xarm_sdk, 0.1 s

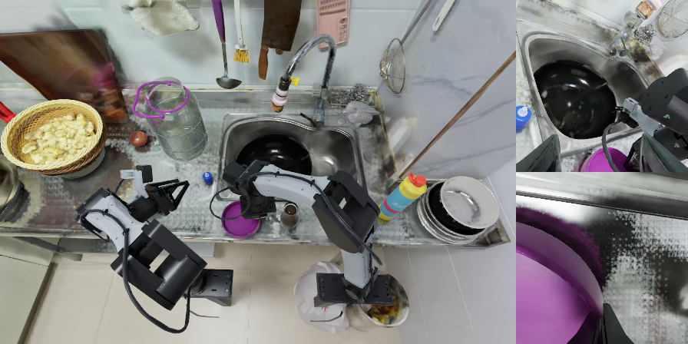R 206 54 30, -3 -2 -100, 17 -99 2, 3. L 221 268 204, 76 -60 -25, -38 -72 58, 51. Camera -99 35 845, 49 3 -87, 4 -100 -1
right.set_servo_cartesian([205.6, 53.8, 30.5, 179.0, 1.6, 9.7])
right.set_gripper_position(23)
left.set_servo_cartesian([221.4, 268.1, 203.7, 112.8, -50.7, 33.5])
left.set_gripper_position(442)

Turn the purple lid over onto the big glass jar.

right.set_servo_cartesian([237.8, 69.9, 78.5, 189.8, -9.1, 8.0])
right.set_gripper_position(0)
left.set_servo_cartesian([227.5, 256.9, 196.2, 98.3, -56.3, 45.5])
left.set_gripper_position(435)
